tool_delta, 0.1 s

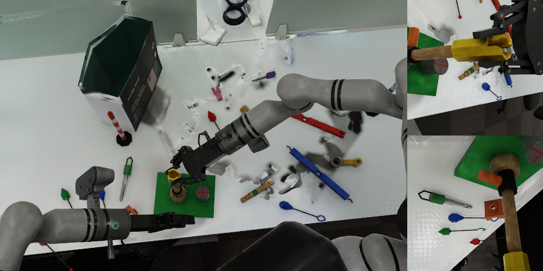R -65 821 218, -78 49 -38, 45 2 -89, 25. L -43 795 112, 78 61 11, 61 -79 9, 30. Camera 1017, 0 93 36, 100 0 0

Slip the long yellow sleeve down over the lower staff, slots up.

R513501507500500501497 L500500500500500500501
